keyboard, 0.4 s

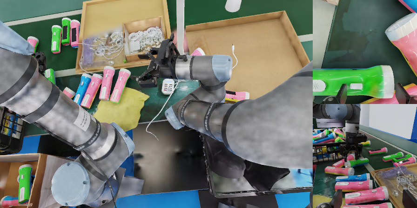R -148 564 393, -93 26 27, 28 0 96, 88. L -605 724 426, 4 100 -9, 35 -9 -93, 73. Camera 776, -11 91 39, 99 12 0

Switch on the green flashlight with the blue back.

R> x1 L> r1
